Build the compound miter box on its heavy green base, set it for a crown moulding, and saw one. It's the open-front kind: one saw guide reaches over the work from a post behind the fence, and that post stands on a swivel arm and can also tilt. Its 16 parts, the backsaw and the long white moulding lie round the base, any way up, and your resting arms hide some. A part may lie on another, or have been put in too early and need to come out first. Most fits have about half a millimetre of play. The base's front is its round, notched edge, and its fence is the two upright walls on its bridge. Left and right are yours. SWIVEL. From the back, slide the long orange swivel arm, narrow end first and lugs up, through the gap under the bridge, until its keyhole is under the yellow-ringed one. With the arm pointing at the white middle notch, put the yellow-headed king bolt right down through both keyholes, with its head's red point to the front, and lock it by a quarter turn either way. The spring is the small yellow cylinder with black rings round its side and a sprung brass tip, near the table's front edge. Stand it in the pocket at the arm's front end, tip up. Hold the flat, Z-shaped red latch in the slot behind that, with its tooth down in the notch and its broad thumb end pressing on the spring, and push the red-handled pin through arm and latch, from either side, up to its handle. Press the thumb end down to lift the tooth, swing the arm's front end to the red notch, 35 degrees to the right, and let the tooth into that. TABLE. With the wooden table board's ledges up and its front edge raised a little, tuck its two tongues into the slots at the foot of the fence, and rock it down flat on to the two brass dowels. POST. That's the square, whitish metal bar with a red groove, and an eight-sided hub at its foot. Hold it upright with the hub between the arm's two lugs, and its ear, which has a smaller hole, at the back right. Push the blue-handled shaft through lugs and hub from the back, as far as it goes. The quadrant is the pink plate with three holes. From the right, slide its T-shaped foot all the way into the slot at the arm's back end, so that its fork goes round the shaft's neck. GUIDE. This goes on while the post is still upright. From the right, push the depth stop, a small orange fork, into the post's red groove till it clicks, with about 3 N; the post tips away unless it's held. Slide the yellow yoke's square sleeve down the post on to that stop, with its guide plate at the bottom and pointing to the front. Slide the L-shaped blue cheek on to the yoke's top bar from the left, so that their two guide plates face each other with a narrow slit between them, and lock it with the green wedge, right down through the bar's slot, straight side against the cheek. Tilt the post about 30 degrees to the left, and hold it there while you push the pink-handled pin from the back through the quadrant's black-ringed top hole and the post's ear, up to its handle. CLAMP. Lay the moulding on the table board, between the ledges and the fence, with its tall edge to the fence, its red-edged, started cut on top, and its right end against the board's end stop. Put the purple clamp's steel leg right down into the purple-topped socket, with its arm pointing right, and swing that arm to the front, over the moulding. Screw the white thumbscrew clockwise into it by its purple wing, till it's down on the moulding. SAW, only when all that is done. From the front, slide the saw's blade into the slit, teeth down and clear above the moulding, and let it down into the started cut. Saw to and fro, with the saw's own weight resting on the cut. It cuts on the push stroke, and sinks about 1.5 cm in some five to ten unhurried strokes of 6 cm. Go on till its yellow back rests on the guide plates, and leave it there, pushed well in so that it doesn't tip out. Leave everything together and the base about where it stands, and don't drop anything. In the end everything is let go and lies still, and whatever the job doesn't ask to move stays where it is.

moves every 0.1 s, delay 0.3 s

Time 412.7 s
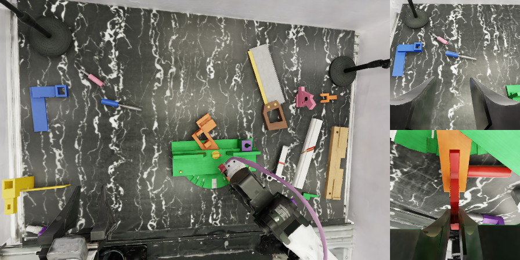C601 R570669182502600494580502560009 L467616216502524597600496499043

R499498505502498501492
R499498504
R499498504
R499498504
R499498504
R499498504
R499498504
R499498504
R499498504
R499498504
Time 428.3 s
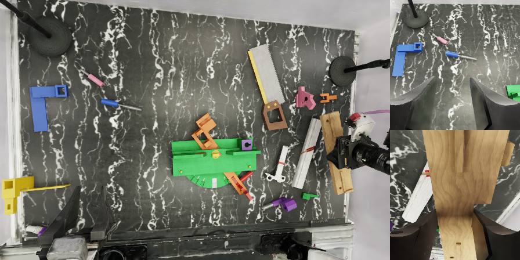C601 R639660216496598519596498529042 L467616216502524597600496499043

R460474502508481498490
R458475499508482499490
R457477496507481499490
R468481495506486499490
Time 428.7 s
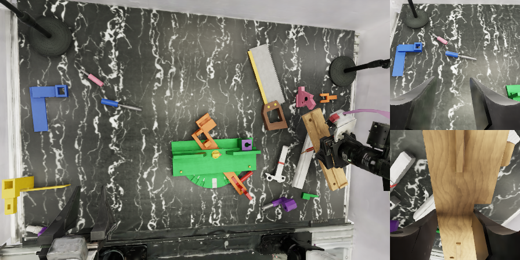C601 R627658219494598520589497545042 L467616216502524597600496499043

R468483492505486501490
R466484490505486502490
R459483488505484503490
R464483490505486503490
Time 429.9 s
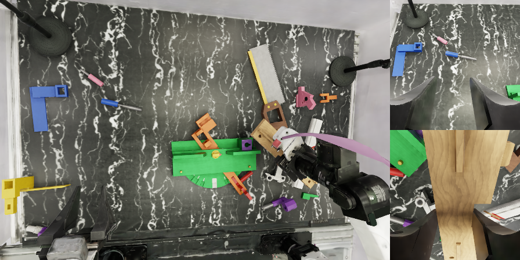C601 R592654215480596519563498578042 L467616216502524597600496499043

R465484483500484504490
R465483486499484503490
R463484487499483502490
R455489484497480501490
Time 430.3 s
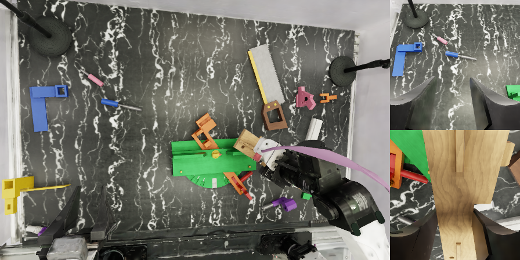C601 R581654210476596514552501586042 L467616216502524597600496499043

R455495480494479500490
R463495482494481500490
R464498482494481499490
R464501482494480499490
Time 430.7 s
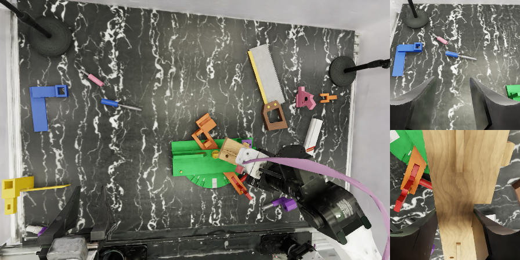C601 R569652208474596508537502593042 L467616216502524597600496499043

R467501483494482498490
R467508483494481498490
R471512484494482498490
R479509487495486498490
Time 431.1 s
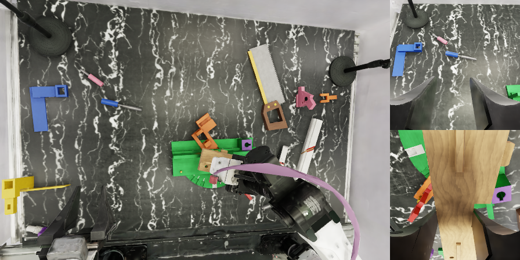C601 R557656205476597498521507598042 L467616216502524597600496499043

R484508490496489499490
R488506493497491500490
R491504495498492501490
R491506496498493501490
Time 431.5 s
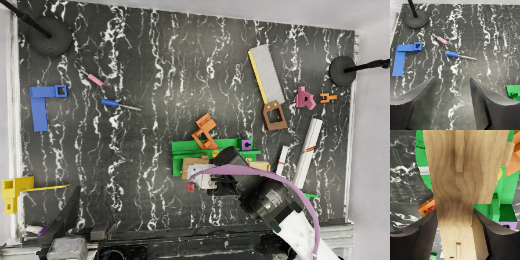C601 R549663203480597489508513599042 L467616216502524597600496499043

R493505496498494501490
R493509496498495501490
R493511496498495501490
R493514496498495500490
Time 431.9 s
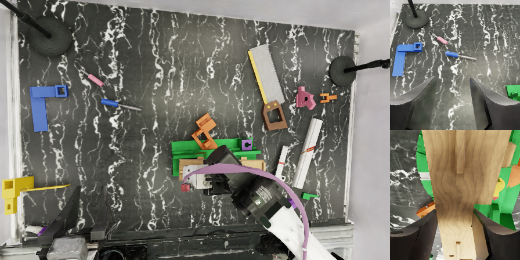C601 R548664203481597488505514599042 L467616216502524597600496499043

R493513495498495500490
R493515496498495500490
R494515497498496501490
R494516497499496501490
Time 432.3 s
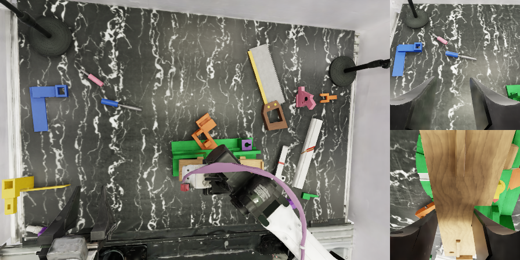C601 R548666203482597487504514599042 L467616216502524597600496499043

R494518498499496501490
R494517498499496501490
R494517497499496501490
R494517497499496501490
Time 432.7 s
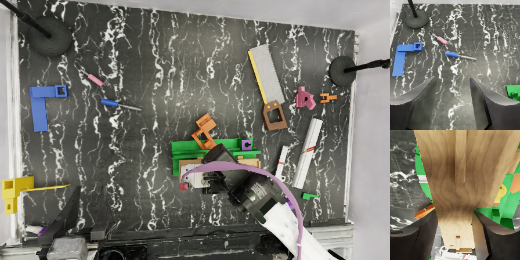C601 R548667203482597486503514599042 L467616216502524597600496499043

R494517498499496501490
R495517497499496501490
R494517497499496501490
R494517497499496501490
R494517497499496501490
R494517498499496501490
R494517497499496501490
R494517498499496501490
R494517498499496501490
R494517497499496501490
R494518497499495499490
R493519497499495498490
R493519498499495496490
R493519498499494494490
R493519498499494493490
R493519498499495493490
R493519498499495494490
R493520498499495494490
R493520499498495494490
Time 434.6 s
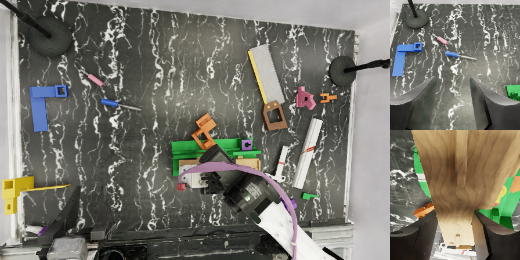C601 R548667203488598486503514599042 L467616216502524597600496499043

R493520499498495493490
R493520499498495493490
R493520499499495494490
R493520499499496496490
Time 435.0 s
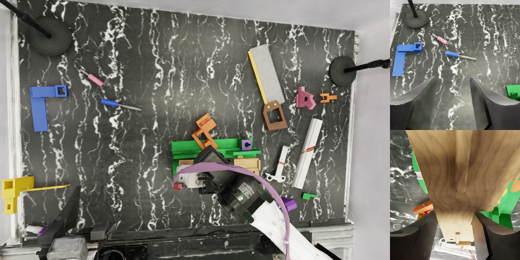C601 R548667203495599486502514599042 L467616216502524597600496499043

R493520499499496498490
R493519499498496499490
R492519499498496500490
R492519499498497500490
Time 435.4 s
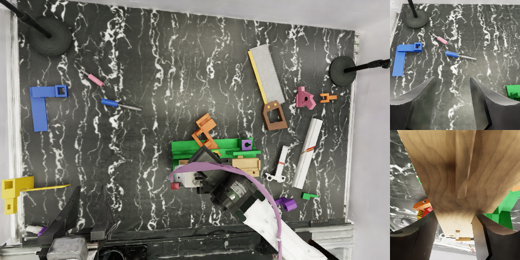C601 R548667203500599486502514599042 L467616216502524597600496499043

R492519499498497500490
R492519499498497500490
R492519499498497500490
R492519499498497500490
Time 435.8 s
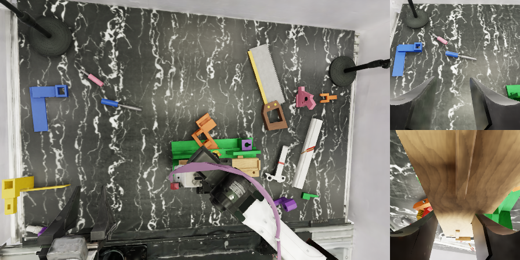C601 R548667203501599486502514599042 L467616216502524597600496499043

R492519499498497501490
R492519499498497501490
R492519499498497501490
R492519499498497501490
R500500500500500500490
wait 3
R498503500500499499490
R497504500
R497505500500498497490
R497507500500498496490
R497508500500497495490
R497509499500497495490
R496510499500497495490
R496511499499497495490
R496513499499496495490
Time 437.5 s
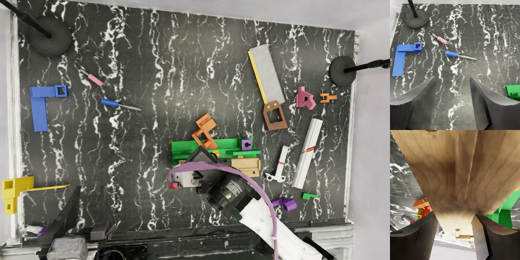C601 R548667203505599486502514599042 L467616216502524597600496499043

R495514499499496495490
R494515499499496495490
R494517499499496495490
R494519498499496495490
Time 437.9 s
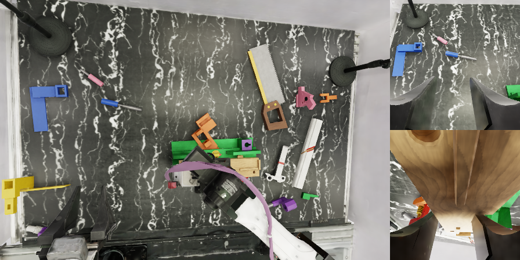C601 R548667203509599486502514599042 L467616216502524597600496499043

R493521498498496495490
R493522498498496495490
R492524498497496495490
R492525498498496496490
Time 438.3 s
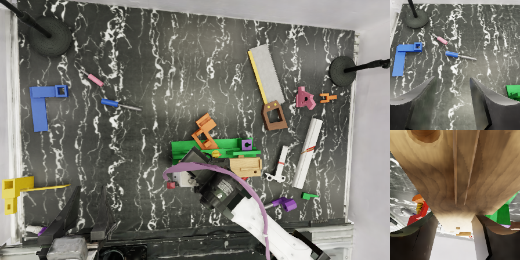C601 R548666203513598487501513599042 L467616216502524597600496499043

R492525497498496497490
R492525497497496498490
R491526497497497499490
R491526497497497499490
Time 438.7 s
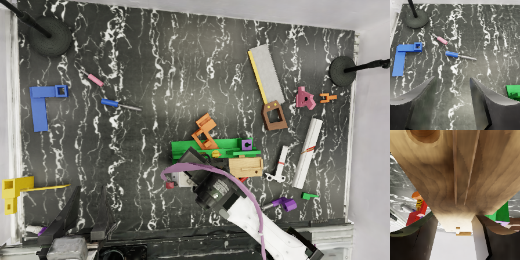C601 R549666204517598487500513599042 L467616216502524597600496499043

R491526497497497500490
R491526497497497500490
R492526497497497500490
R492526497497497500490
R492526497497497499490
R491526497497497500490
R491526497497497500490
R491526497497497500490
R492526497497497500490
R491526497497497500490
R491526497497497500490
R491526497497497500490
R500500500500500500490
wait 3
R497508500499499500490
R495514501499498500490
R494518501498497500490
R494521501497497500490
R493523500497497499490
R493526500497497499490
R492526500496496499490
R493526500496497499490
R493526501496497499490
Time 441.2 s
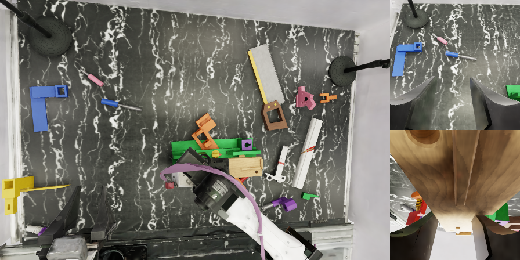C601 R548666204517598488500512599042 L467616216502524597600496499043

R494525500496496498490
R495525501496496498490
R497524501496495498490
R499523501496495497490
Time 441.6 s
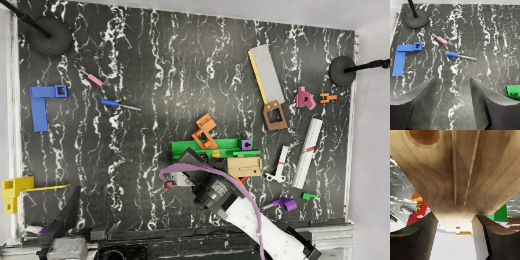C601 R547666204516598488502512599042 L467616216502524597600496499043

R500523501496494497490
R501524502496494497490
R500524502496494497490
R500524502496494497490
